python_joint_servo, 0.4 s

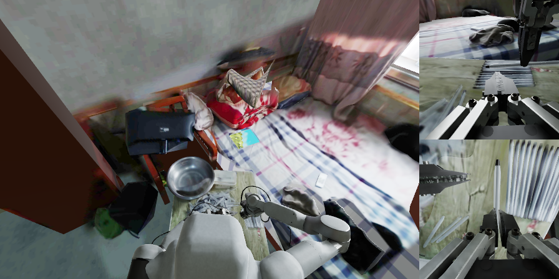R joints 10 30 -75 111 131 -42 53, 347 -223 93, 0 1 -100, 28 -96 -1, 7. L joints 58 -75 9 -81 -6 -6 36, 380 -171 92, 29 -92 -26, -95 -30 0, 0. Camera -46 6 1327, 66 4 -75, 8 -100 2
right.servo_j([0.173, 0.521, -1.309, 1.941, 2.287, -0.729, 0.920])
right.gripper.move(0.007)
left.servo_j([1.021, -1.302, 0.165, -1.414, -0.113, -0.106, 0.625])
left.gripper.move(0.000)

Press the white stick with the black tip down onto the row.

right.servo_j([0.235, 0.541, -1.373, 1.927, 2.283, -0.729, 0.888])
right.gripper.move(0.000)
left.servo_j([0.998, -1.298, 0.199, -1.397, -0.125, -0.111, 0.605])
